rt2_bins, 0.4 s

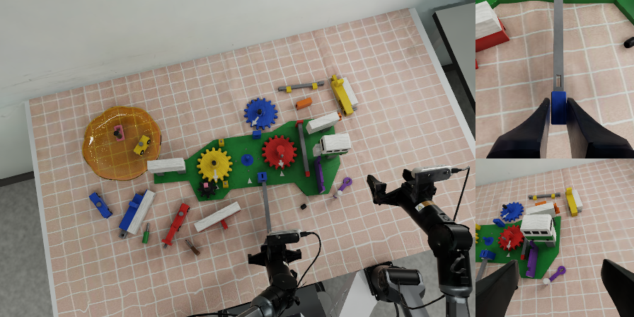R 253 -318 258, 73 2 -69, -10 -99 -13, 90. L 183 -10 50, 50 -10 -86, -18 -98 1, 17. Camera 167 97 1180, 25 -7 -97, -27 -96 0

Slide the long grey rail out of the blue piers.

0 128 128 128 128 128 128 30 121 128 128 127 127 124 255
